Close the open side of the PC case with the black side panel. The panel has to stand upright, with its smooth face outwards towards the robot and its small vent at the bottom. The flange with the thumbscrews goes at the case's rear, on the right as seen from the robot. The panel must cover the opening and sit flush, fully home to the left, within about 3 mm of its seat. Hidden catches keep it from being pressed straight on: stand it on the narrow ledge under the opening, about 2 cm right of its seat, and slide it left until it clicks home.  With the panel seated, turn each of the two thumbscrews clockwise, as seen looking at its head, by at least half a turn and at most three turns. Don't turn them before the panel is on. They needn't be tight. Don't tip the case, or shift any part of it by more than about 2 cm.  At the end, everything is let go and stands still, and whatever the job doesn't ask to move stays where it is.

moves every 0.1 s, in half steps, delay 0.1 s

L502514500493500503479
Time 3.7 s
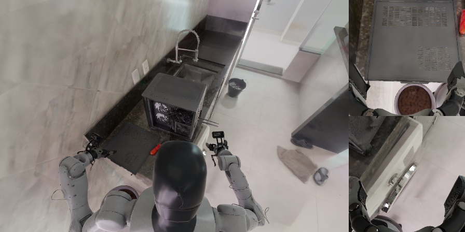C552 R575736382498557582600497504121e608746278 L398727370539553575589498455121e391738263

L504526499485502509480
L508542498476502513460e455446488
L510552498471502516464e443428489
L511562496467504519460
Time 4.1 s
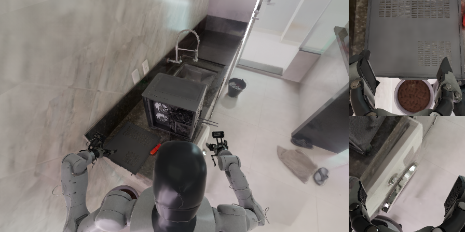C552 R575736382498557582600497504121e608746278 L400733370536564568589498455083e386732263

L509562496469504516461
L509568496469504516460e455424519
L510572498469502518463e452412524
L509578494472504516469
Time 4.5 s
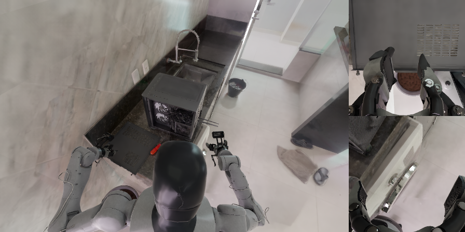C552 R575736382498557582600497504121e608746278 L402745371528581552589498454025e377719266

L509570494478504512482
L505558495483500509500e481450526
L504534499491500506500e485456517
L501532496491502504500
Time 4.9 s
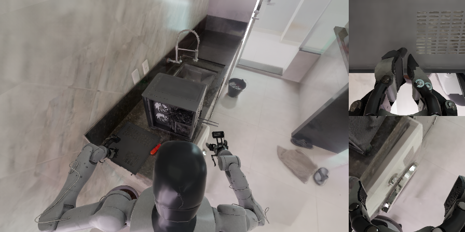C552 R575736382498557582600497504121e608746278 L404757371522589540588499453000e372708271

L504532497491502504500
L502530498493500503500
L502522500
L502516500496500503500
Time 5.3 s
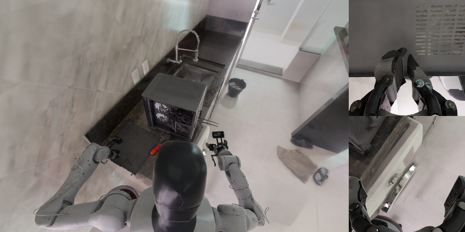C552 R575736382498557582600497504121e608746278 L405763370521591535588498453000e370703274

L500512500
L500510500496500501500
L500512500
L500512502498500502500
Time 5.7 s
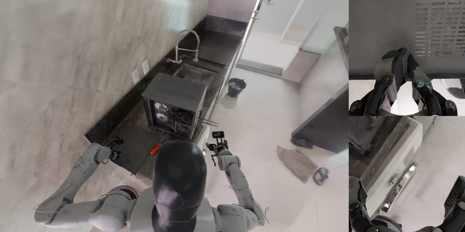C552 R575736382498557582600497504121e608746278 L405766370520592533588498453000e370701276

L500512500
L500506500
Le499488506
Le499488506
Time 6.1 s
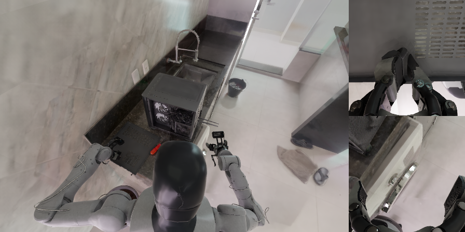C552 R575736382498557582600497504121e608746278 L405767370519593533588499453000e370699277

hold
hold
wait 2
L500504500
L498508498
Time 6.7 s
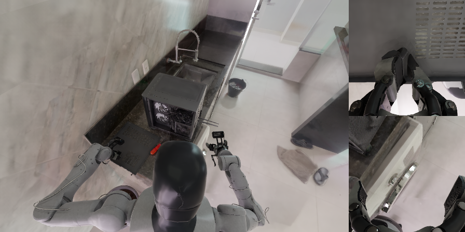C552 R575736382498557582600497504121e608746278 L405767370519593533588499453000e369698277

L497514496
L498512498
L497512496
L497510496
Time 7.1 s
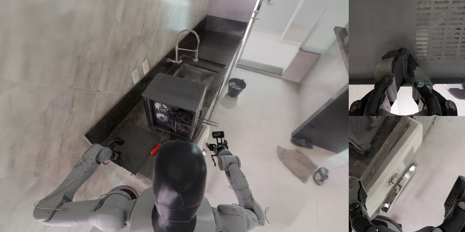C552 R575736382498557582600497504121e608746278 L405769370519592533588499453000e369698277

L499514496
L499512496
L497508496
L498506498
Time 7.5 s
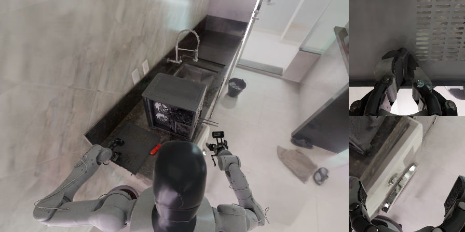C552 R575736382498557582600497504121e608746278 L405771370519593533588499453000e369698277

L500508498
L500508498e500490508
L498508500
L498508498
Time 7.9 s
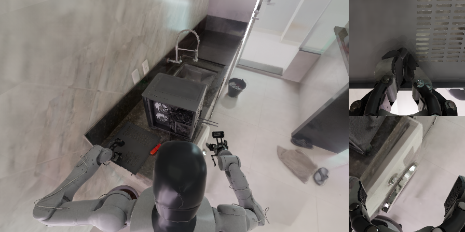C552 R575736382498557582600497504121e608746278 L405772370519593533588499453000e369697278

L498508498
L500508498
L498508498
L500508498
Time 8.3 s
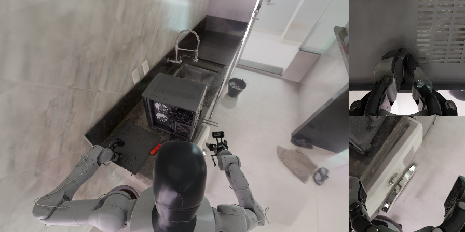C552 R575736382498557582600497504121e608746278 L405773370519592533588499453000e369696278

L500500500
L500500500500500500500
hold
hold
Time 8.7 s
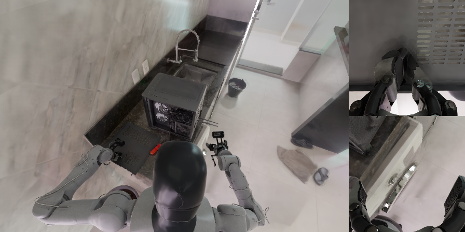C552 R575736382498557582600497504121e608746278 L405773370519592533588499453000e369696278

L496502491
L493504483496500501500
L492504479
L490504478
L489504476
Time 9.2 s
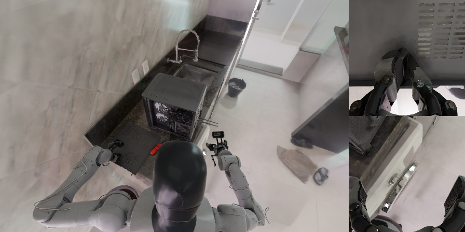C552 R575736382498557582600497504121e608746278 L403773367519593532588499453000e370700275

L489504474
L488504470
L488504468498498500500
L491506477
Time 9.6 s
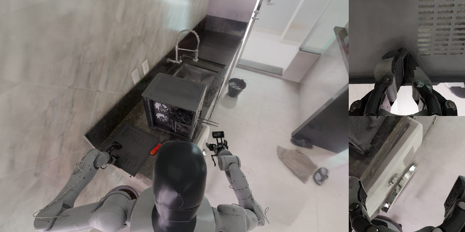C552 R575736382498557582600497504121e608746278 L401772363519593532588499453000e371704269

L492504479
L490504478
L490504480
L493504483500498500500
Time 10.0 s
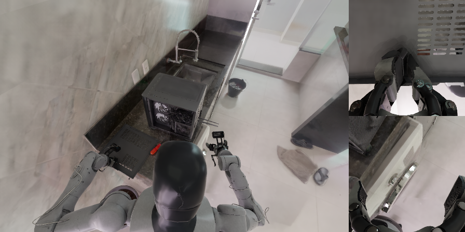C552 R575736382498557582600497504121e608746278 L399773360519593533589498454000e372707264

L495504487
L495504487
L495506485
L493506485
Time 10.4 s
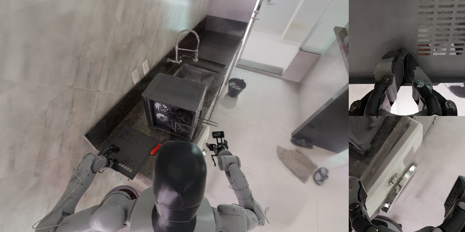C552 R575736382498557582600497504121e608746278 L398772358519592534589499454000e373709261

L493504485
L496504489
L497506493
L497506494
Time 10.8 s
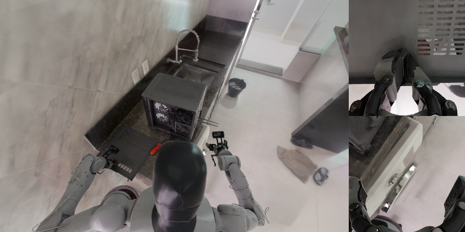C552 R575736382498557582600497504121e608746278 L398772356519592533589499454000e374709260

L499504494
L499504494
L497506494
L497504494
L499504494
L502492502
L506480509
L503470506502492487500
L498462498505484475500
L488468492504480469514
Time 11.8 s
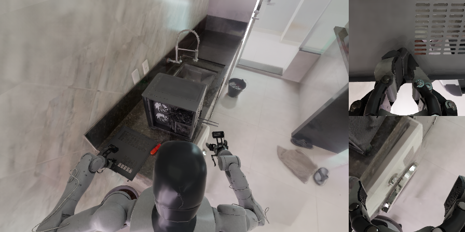C552 R575736382498557582600497504121e608746278 L398768356525591534591490459000e375710259

L486472492504480469506e512506467
L484478491504480469500e510500467
L482484489504482469500
L480486490506480468506
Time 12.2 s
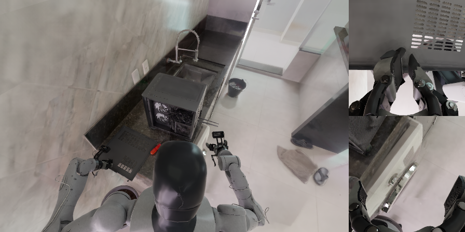C552 R575736382498557582600497504121e608746278 L396764353541582540590469471003e378713252

L478486492506480468506
L478488492504480469507e510500478
L478490492504480469505e506494480
L478492490504482469507
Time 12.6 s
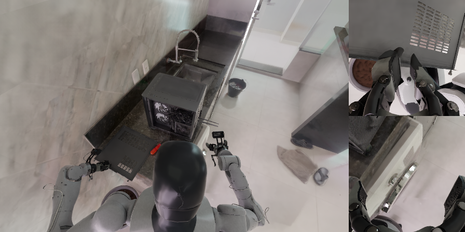C552 R575736382498557582600497504121e608746278 L392761352552571548585451480010e380715248

L478492490504482469505
L478492490504480469507
L478494492504480469505
L478496494504482469507e504500491
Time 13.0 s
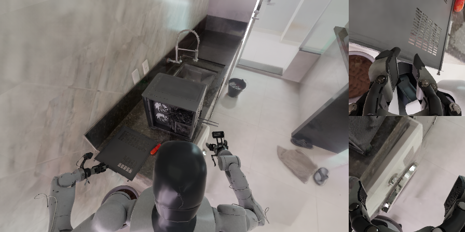C552 R575736382498557582600497504121e608746278 L387760349560555558572431491019e383716244

L478496494504482469505e503498493
L478502494502482469507
L480504494502482469505
L483504497504480469508
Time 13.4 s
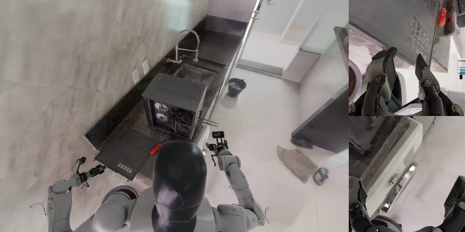C552 R575736382498557582600497504121e608746278 L383760347563539567555416497027e384718243

L482506501504480469506
L484512503504482467508e503512506
L485514505506482466506e502512508
L485524507504482469509
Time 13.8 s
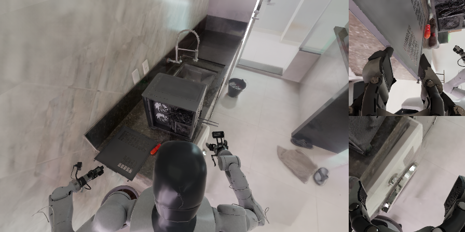C552 R575736382498557582600497504121e608746278 L379763347561522576533406501037e386722244

L485526509504482469506
L488524511502484471509
L490520512504486477507
L492516512504488481500
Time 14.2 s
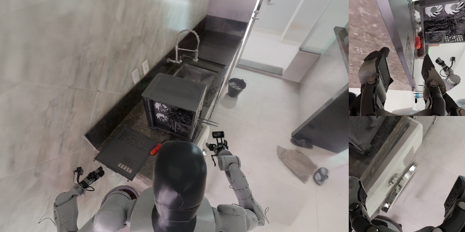C552 R575736382498557582600497504121e608746278 L377768348555509583514401502048e388727246

L495508507502492487500e498504509
L495506507502494491506e495498507
L495508507502496491506
L495510507502494489500
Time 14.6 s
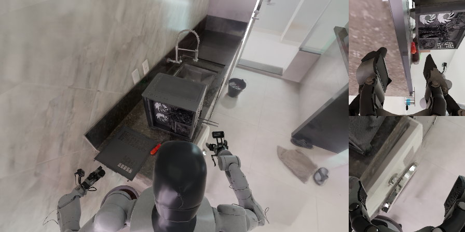C552 R575736382498557582600497504121e608746278 L376770349552504585506400501052e389729247

L495506507502494489500
L495506507502494489500
L495506507502494491500
L497502505501496496500e496498503
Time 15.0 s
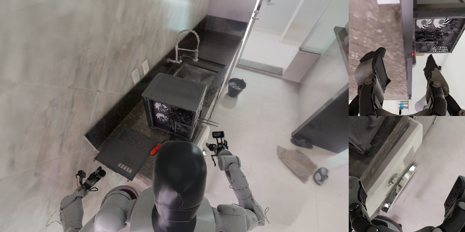C552 R575736382498557582600497504121e608746278 L375773349549500587499400501054e390731249

L497498505e492492502
L498498502
L498496502
L496496503
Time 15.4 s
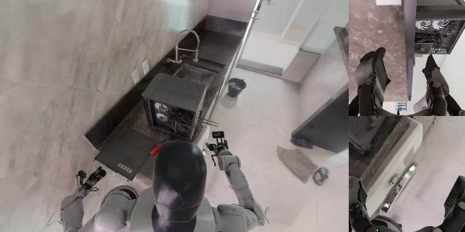C552 R575736382498557582600497504121e608746278 L375773349548499588498400500054e390731249

L497496505
L499496504
L498498502
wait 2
L507498513
L515498524
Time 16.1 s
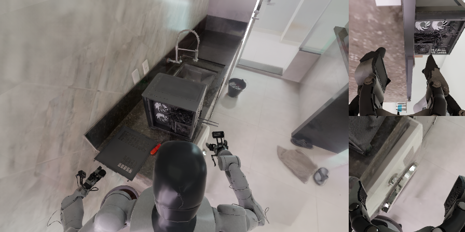C552 R575736382498557582600497504121e608746278 L375773350547499588498400500054e390731250

L523498532
L523500532
L520500529
L514500520
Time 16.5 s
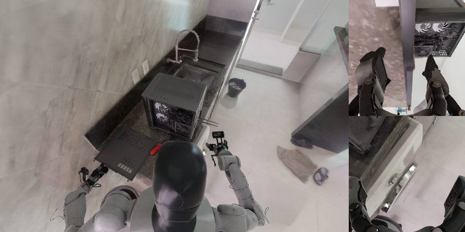C552 R575736382498557582600497504121e608746278 L379772357547499588498400500054e390732251

L511500516500500498492
L511502514500500500492
L511502514500500500494
L508500511
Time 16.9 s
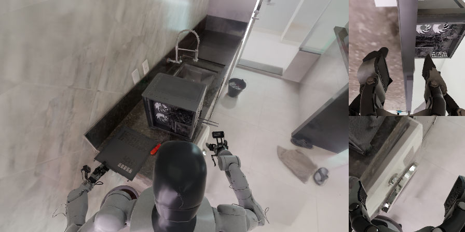C552 R575736382498557582600497504121e608746278 L380772360547499588498400500047e390733252

L508500511
L508502511
L508502511
L508502509
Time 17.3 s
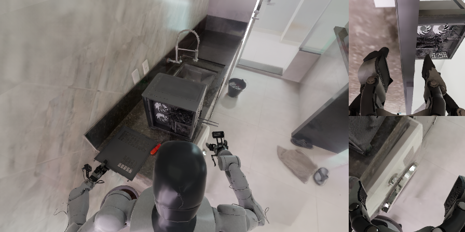C552 R575736382498557582600497504121e608746278 L381772362547499588498400500046e390733253

L505500505500502500460
L502500502500502500460
L500502500498500500468
L500502498498500500487
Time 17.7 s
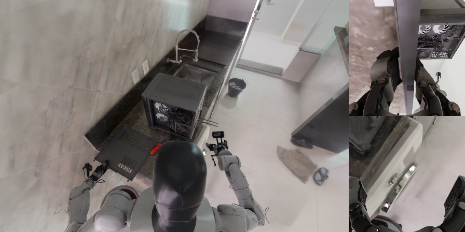C552 R575736382498557582600497504121e608746278 L382772362548499588498400500013e390733254

L500500500500500500488
L500502500500500500488
L500502498
L500500498
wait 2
R494492501507498497500 L502482498507500497490
R488484502517498493500 L504462497517500491490
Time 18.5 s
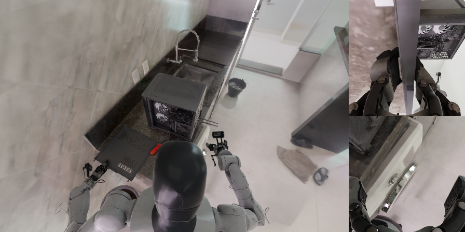C552 R575736382499556583600496504121e608746277 L382772362548499588498400500013e390733253

R482478501522496490494e518488476 L504434501526498487490
R478476500526496487494e521486473 L503416506531498484490
R485486499516498489500 L505436505524500489490
R481488498515496491500 L507438505522498490490
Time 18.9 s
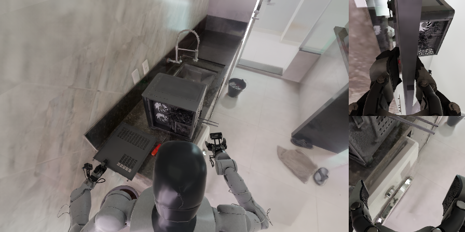C552 R572730383501541591599487505116e610745273 L384762361547480586488402484014e393736252

R482476501524496489500 L511424502528498486490
R484484499519496492500 L509432502524500489490
R483488497517496491492 L509434504522500490490
R482478500522496488492 L513424504526498487490
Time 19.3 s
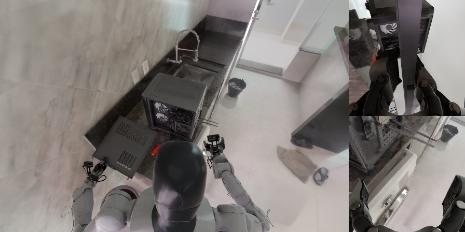C552 R570726384501527596598481504114e610745270 L386752360545466583482406471015e395738252

R479486498516496489495 L513428504524498489490
R482488500515496491495 L518434507521498492490
R482480500518496490500 L525428511519496492490
R484482499518498488500 L529422515520496490490
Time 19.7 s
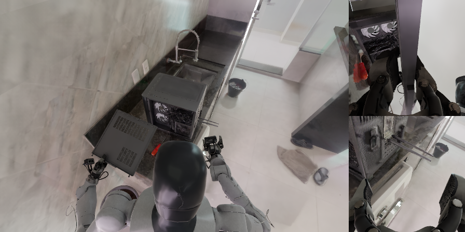C552 R566720385501511599596472502105e610745268 L390739362540451577475413457015e399741251

R481482498518498486495 L536426515517494493490
R481482498518498486500 L540432519513494495490
R482482500518498486500 L542432518511494496490
R482482500515498485495 L545438522509494496490
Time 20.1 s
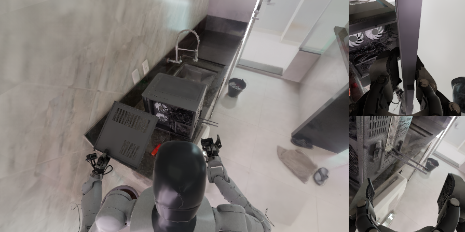C552 R563716384500499600593463499100e610745267 L396728365535444575474417450015e402742250

R483480497515500485495 L545438522507494497490
R483478497517500484500 L547438521507494497490e525518503
R481480498515500483494 L547438523508492498490e527520505
R481480498513502481495 L548436525506490499490
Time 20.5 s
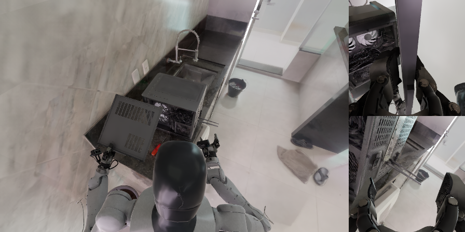C552 R559710384499485599587452493094e610745269 L407717371530441575477419446015e405744250

R481480496513502481500 L548436525506492497490
R481480496513502481494 L549438523506494499490
R481480496511502482495 L550438525506492499490
R481480496511502482500 L552438525506492499490
